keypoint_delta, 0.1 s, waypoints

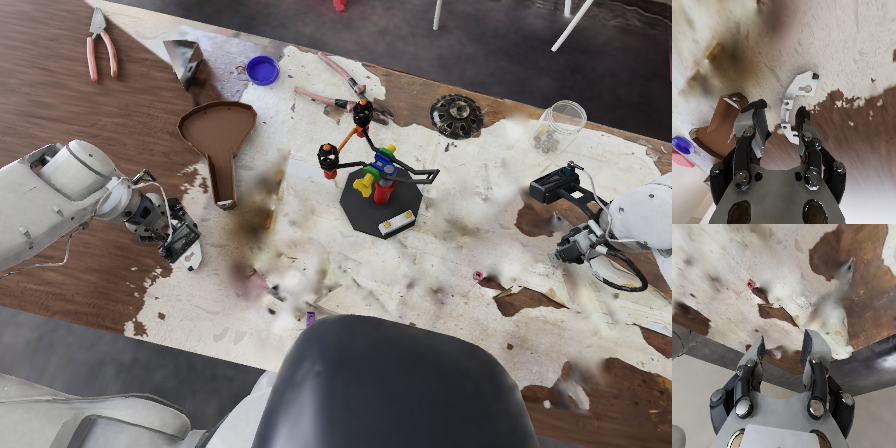R 397 682 183, -2 100 5, 90 0 44, 50. L -313 787 251, 32 95 -4, -67 20 -71, 36. Camera 868, 0 95 32, 100 0 0

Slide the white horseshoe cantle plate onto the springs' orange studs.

R499500500499500498506499503 L482511534485499487495504490
